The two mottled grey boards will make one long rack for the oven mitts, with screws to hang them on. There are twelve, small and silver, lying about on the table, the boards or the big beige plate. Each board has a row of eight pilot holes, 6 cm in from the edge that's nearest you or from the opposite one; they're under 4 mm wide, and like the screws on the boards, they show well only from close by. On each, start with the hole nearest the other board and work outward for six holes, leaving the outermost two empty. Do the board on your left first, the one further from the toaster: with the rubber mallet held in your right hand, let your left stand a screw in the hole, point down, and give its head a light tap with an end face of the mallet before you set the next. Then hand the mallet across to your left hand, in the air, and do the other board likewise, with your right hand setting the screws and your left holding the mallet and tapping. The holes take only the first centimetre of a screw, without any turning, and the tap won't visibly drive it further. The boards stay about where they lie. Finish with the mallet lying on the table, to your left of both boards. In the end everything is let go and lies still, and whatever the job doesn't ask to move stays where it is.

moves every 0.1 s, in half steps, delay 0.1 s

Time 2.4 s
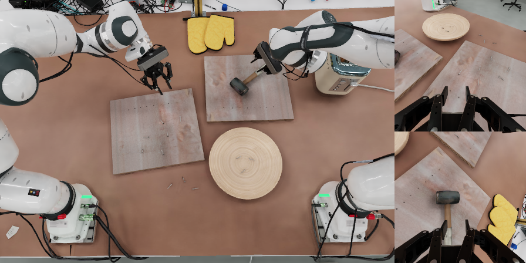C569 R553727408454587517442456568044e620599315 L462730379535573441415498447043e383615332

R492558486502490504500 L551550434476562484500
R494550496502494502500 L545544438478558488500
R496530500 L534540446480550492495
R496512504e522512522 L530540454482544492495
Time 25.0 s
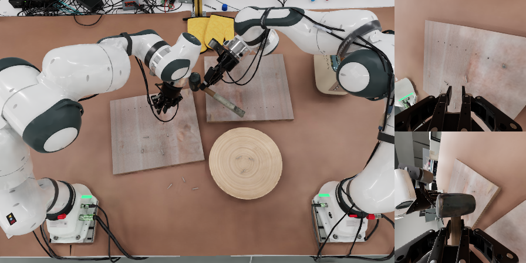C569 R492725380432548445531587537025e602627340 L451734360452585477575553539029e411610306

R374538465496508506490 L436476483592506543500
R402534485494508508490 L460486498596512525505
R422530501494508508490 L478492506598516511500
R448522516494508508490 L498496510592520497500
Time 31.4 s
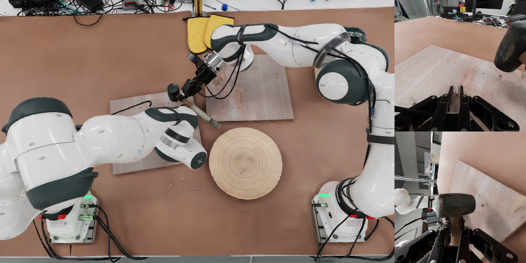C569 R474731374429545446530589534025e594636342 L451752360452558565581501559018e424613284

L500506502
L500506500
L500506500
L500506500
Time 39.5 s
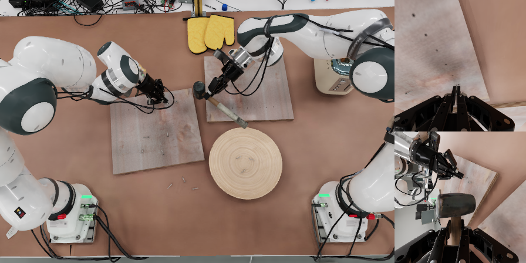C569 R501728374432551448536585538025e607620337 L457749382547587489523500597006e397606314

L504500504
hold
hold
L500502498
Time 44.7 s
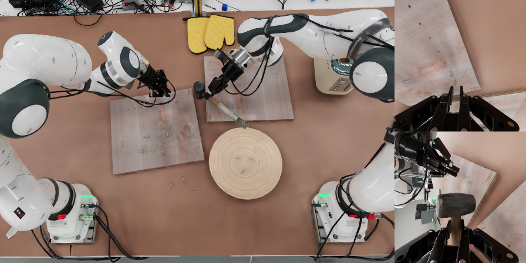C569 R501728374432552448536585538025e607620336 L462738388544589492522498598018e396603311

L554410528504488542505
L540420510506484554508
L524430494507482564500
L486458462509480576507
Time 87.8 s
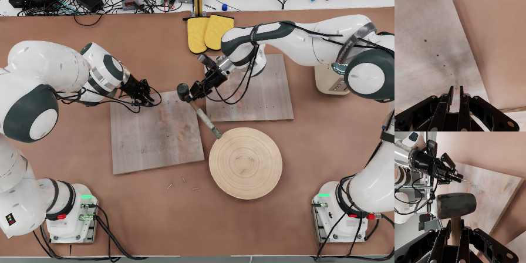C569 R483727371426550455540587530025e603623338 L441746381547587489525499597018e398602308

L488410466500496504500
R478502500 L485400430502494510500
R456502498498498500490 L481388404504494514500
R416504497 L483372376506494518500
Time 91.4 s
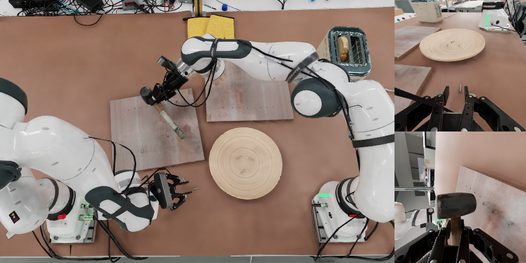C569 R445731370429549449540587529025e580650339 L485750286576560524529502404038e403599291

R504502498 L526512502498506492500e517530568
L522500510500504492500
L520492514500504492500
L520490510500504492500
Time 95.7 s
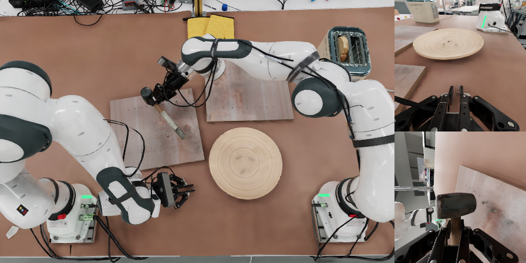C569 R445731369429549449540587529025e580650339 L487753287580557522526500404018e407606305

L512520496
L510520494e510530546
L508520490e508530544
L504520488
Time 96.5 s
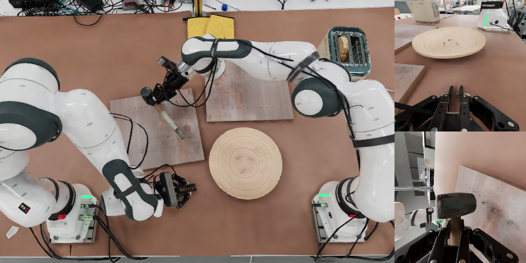C569 R445731370429549449540587529025e580650339 L489755287579557523527500404018e408610311

L496504490
L496504490
L496504490e500502502
L496504490e500502502
L496504490e500502502
L496502490e500500502
L496504490e500500502
L496504490
L496498490
L496494490
L496488490e484492506
L496484492e478490508
L496482494
L498482504
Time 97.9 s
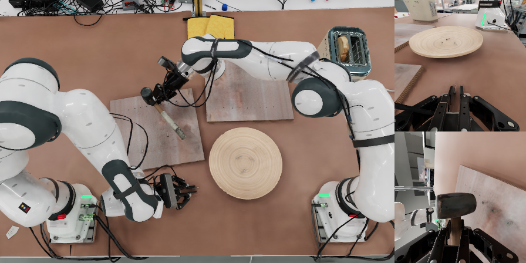C569 R445731369429549449540587529025e580650339 L489755285579558520525500403018e407610311

L498486512
L498488512e480504528
L498490512e480508534
L498492512
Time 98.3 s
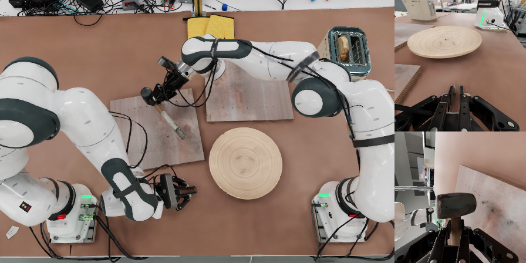C569 R445731369429549449540587529025e580650339 L489755285579558520524500403018e406610313

L496498512
L496500508
L500496502
L500496504e506494486
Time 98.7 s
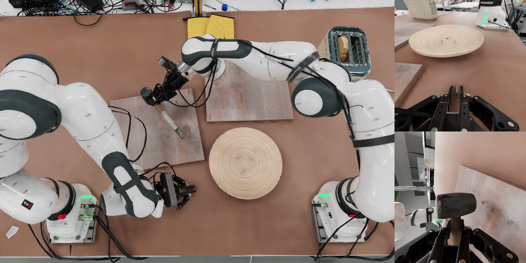C569 R445731369429549449540587529025e581650339 L488756286578559521526499403018e406611316

L500498504
L500500504
L498502504e512490474
L496502504e510490474
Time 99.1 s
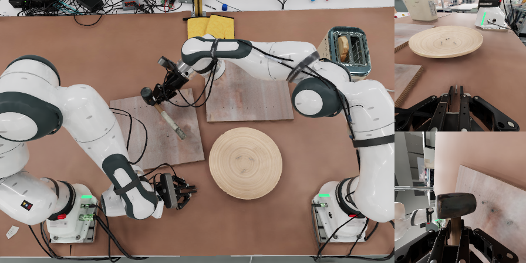C569 R445731369429549449540587529025e581650339 L489755286579557521525501403018e406611315

L500500500
L500500500
hold
L498490502
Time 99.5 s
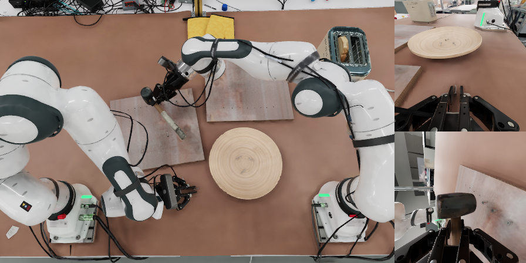C569 R445731369429549449540587529025e581650339 L489755285580557521525501403018e407611314

L498490502
L498490504e488490498
R500540500 L494492508498498502482
R500582500500500502490 L492496512496496502482e490488492
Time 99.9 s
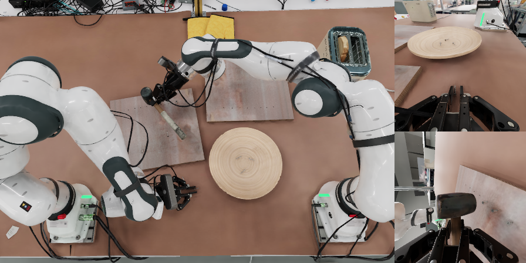C569 R445732369429549449540587529025e580651339 L489755285579557521524501403017e407611314

R500580500 L492494514496496500483e488490498
R498562502 L494494516498496500494
R492494506 L494478516498496500494
R496444508 L494462516498496500494
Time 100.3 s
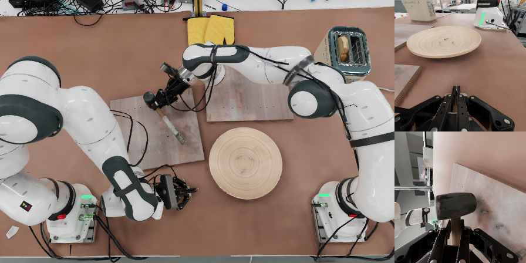C569 R445740369428547449538588528025e580655340 L489755285579558520524501403006e406611314

R520436506 L494448516e448456480
R544436498 L496432520e436444469
R584444493 L494430546506488500494
R620452487498500494490 L483440570510482504494
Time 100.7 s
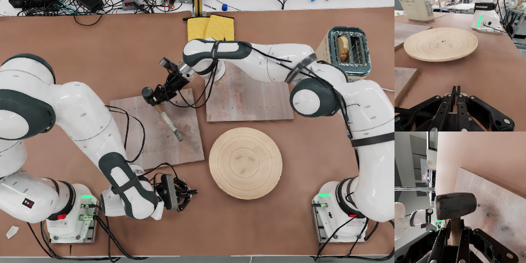C569 R446733372427547450537588529025e583650340 L491750283580558516522497403006e402609315

R644462481498498494490 L475446614516466510494
R658470477500498494490 L471448648520454514494e445432421
R646478473500498492490 L466440678522442518494e445432411
R628484469500498492490 L466436696522436520494
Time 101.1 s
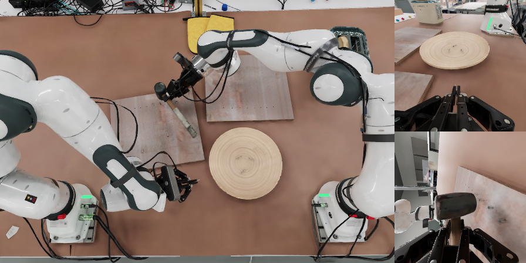C569 R463729373426546451536589528025e593639342 L490745297574560530535505406006e396604311

R588488469500496492490 L454436706520430524494
R556488469500496494490 L446436704518428526494
R530488470500496496490 L430436695514428528494
R518488474 L418436689510426530494
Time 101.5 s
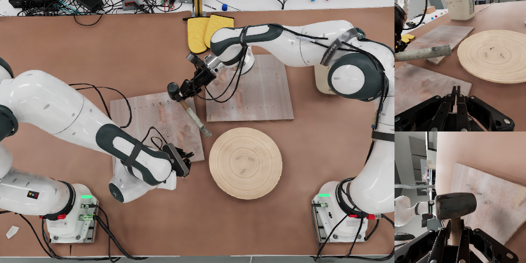C569 R472729372427547450538588528025e599633342 L484740325552565555559520422006e390599306

R516488480 L402436679504424530494
R518488484 L390436669500422532494
R518488488 L375438653492422532494
R516490492 L365440641486420532494
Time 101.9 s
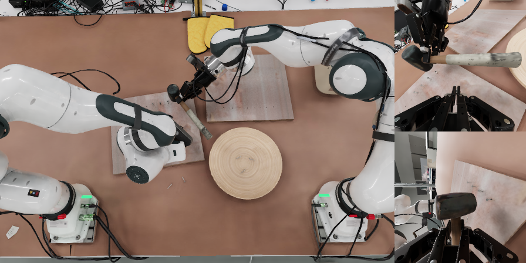C569 R473728370428547450538588528025e599631341 L471735351517571568576534445006e387596302

R512494496 L353442623478416532494
R508498500 L345446607470414530494
R504502502 L349452579458414526494
R498504502 L355458557450414520494
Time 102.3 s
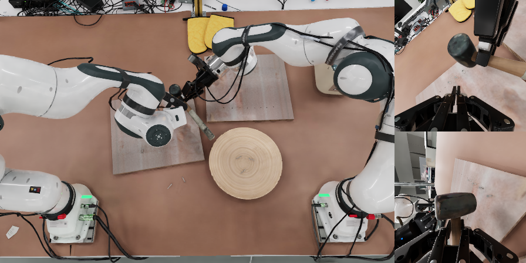C569 R475727369429548450539587529025e600629340 L449730369478580556585544470006e383595301

R496504502 L376468531442416509494
R494504502 L398478511434416501494
R494504502 L432492495428420487494
R494504502 L460506486424424475494
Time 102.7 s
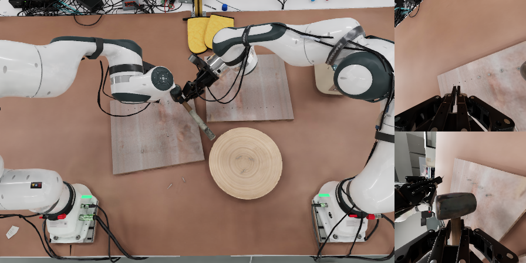C569 R475727369429549449539587529025e600629340 L428726376457588520589545491006e379596306

R494504502 L494518486424430461494
R494504502 L516524488426432451494
R494504502 L536522496434440445494e453550588
R494502502 L550518502442446445494e453550580
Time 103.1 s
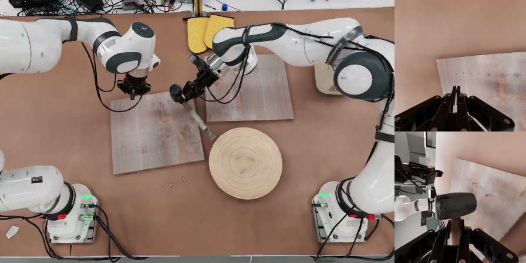C569 R475727369429548449539587529025e600629340 L423730377474594478596528506006e372601317

R494502502 L558512509454454448494
R494500502 L564506511462458452494
R494498504 L562506509470464460494
R494498502 L558510509476470466494
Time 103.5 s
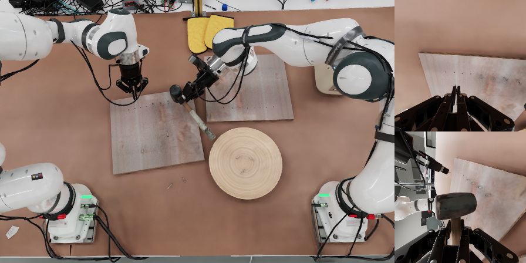C569 R475728369429548449539588529025e600629341 L425736380499591459598510519006e365608328

R496498502 L554520504482476474494
L550526500488480480494
L548524496490484484494
L544520496492486488494
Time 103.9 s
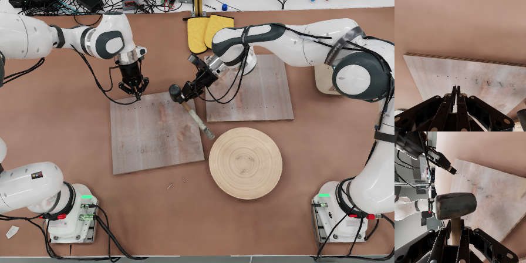C569 R474727370428548449538588529025e600629341 L427743381508589455597504524006e362614333

L538508498494488490494
L534502500496488492494
L532492502496490494494
L530484502496490494494
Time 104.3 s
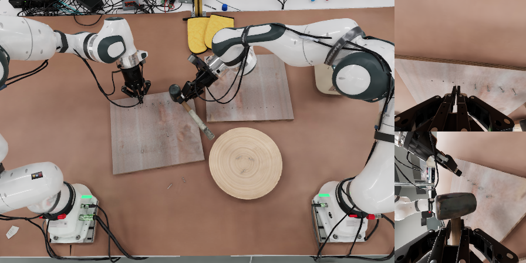C569 R474727370428548449538588529025e600630341 L428747380510588453597502525006e361617336

L530480502496490494494
L530478502496490494494
L528478500496490496494
L528480500496490496494
L528480498496490496494
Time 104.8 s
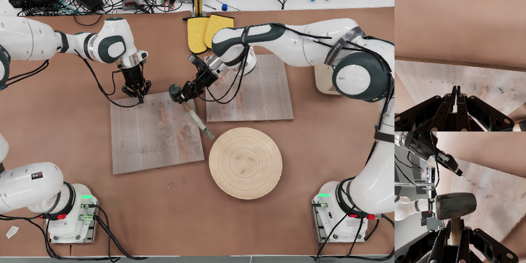C569 R474727370428548449538588529025e600630341 L429747381511588454597501525006e362617336

L522482496496490496494
L514486494496492498494
L504490494
L496492494
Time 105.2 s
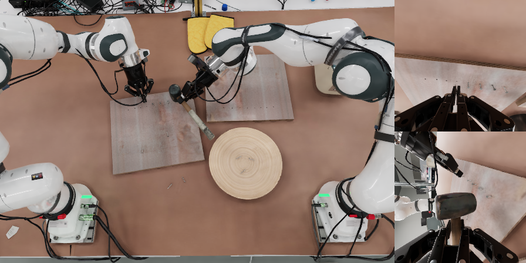C569 R474727370428548449538588529025e600630341 L433746381515587453596499528006e363617336

L494494496
L494494496
L494494496
L496494496
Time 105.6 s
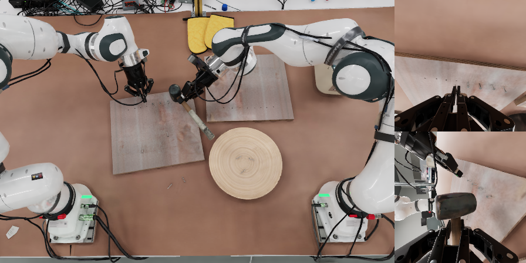C569 R474727370428548449538588529025e600630341 L433745381515587452596500529006e363617336

L496498496
L498500496
L498502494
L500504494
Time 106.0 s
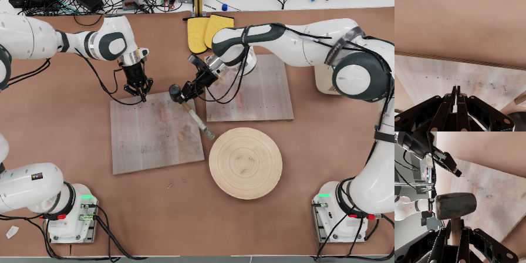C569 R474727370428548449538588529025e600630341 L432744381514587453596500529006e363616336

L498504494
L500502496
hold
hold
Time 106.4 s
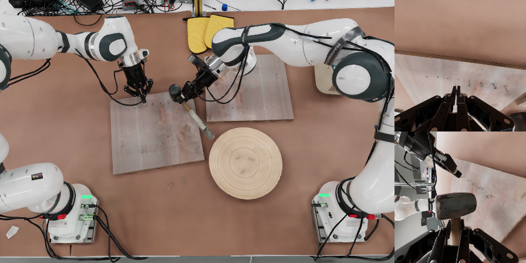C569 R474727370428548449538588529025e600630341 L432745380514587452596501529006e363616335

hold
hold
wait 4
L502504500508500476494
L502508500514500454494
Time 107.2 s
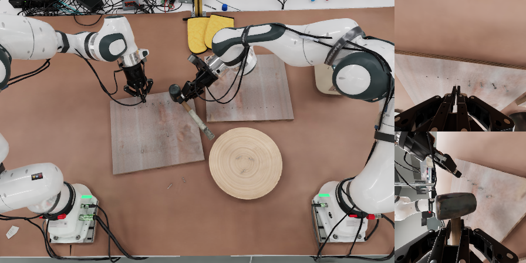C569 R474727370428548449538588529025e600630341 L433745381515587453595499530006e361616335

L496508496512502458494
L484506492506502472494
L488500494502504486494
L504494498502506492494
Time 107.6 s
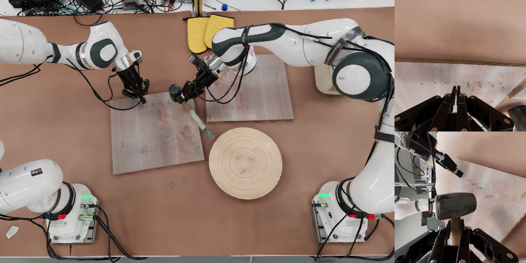C569 R474727370428548449538588529025e600630341 L431747380530586458594483531006e356615334

L514492500502506494494
L514492500502506494494
L510494502502504494494
L506498502502504494494
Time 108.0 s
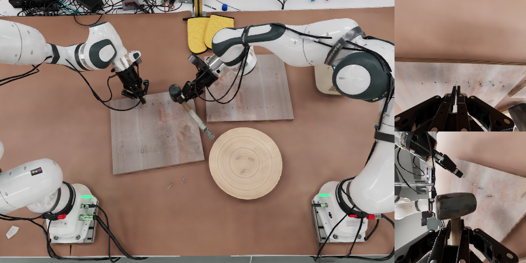C569 R475727370428548449538588529025e600630341 L432747380530586458594482530006e356615333

hold
hold
hold
hold
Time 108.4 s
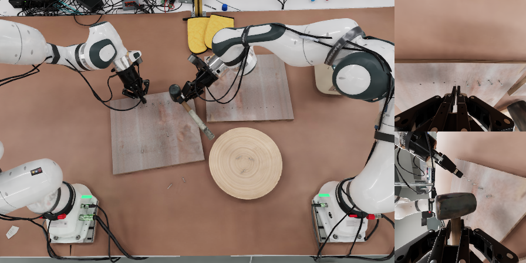C569 R475727370428548449538588529025e600630341 L432746380531585458594480528006e355615333

hold
L502504498
L504510496
L504510498
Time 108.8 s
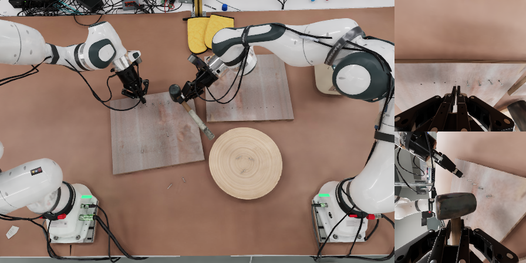C569 R475727370428548449538588529025e600630341 L432746380531585458594480528006e355615333

L504508498
L504508500
L504506502
L504506502
L504506502
L504508502
L504508502
L504508502
L502508502
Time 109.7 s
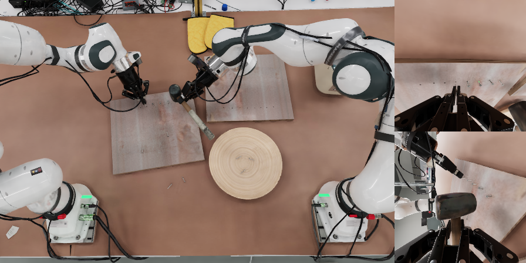C569 R475727370428548449538588529025e600630341 L432747380531585458594480529006e355615333

L502506504
L500504504
L498502506
L498502506
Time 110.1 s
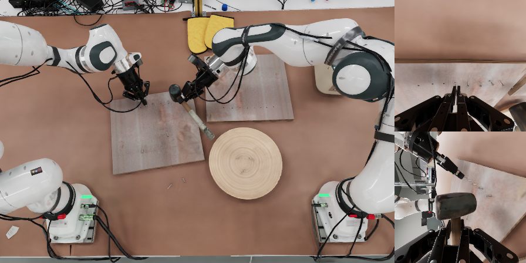C569 R475727370428548449538588529025e600630341 L433748379532585458593479529006e355616334

L498500506
L498502506
L500502504
hold
hold
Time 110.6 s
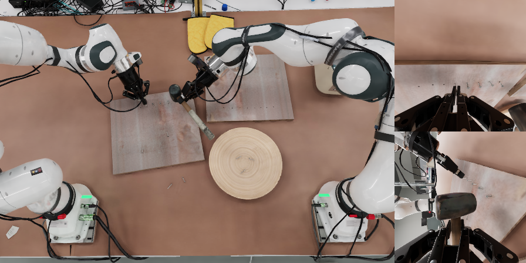C569 R475727370428548449538588529025e600630341 L433748380532585458593479529006e355616334

hold
L498504500
L496504500
hold
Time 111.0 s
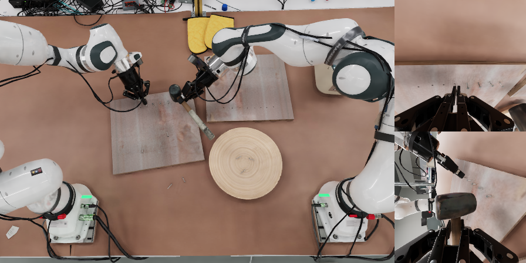C569 R475728369428548449538588529025e600630341 L433748380531585458594479528006e355616334

hold
L500502500
hold
hold
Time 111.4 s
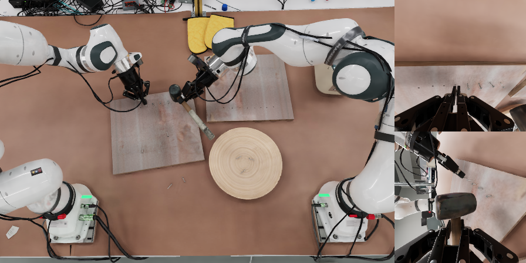C569 R475728369428548449538588529025e600630341 L433749380531585458594479528006e355617335

L500502498
L500504498
L500506500
L500508500
L500510500
L500512500
L500512500
L500510500
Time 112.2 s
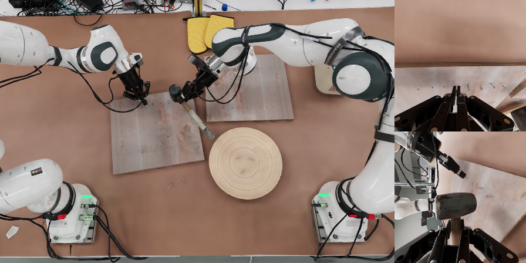C569 R475728369428548449538588529025e600630341 L433750380531585458594479528006e355617335

L500508500
L500506500
L500504500
L500504500
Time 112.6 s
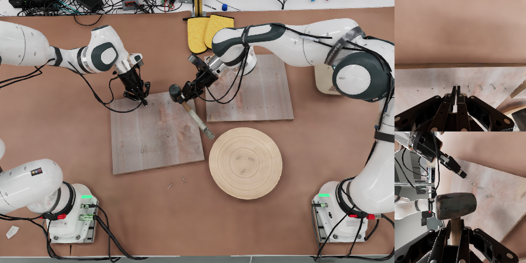C569 R475728369428548449538588529025e600630341 L433751380531585457594479528006e355618336

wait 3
L500498500
L500494500
L500492500500498502514
L500488500500498502512
L500472500500500502512
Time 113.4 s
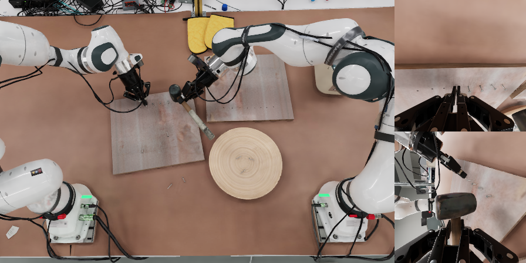C569 R475728369428548449538588529025e600630341 L433751380531585458594480529017e355618336

L500456498
L500440498
L496424496
L492418494
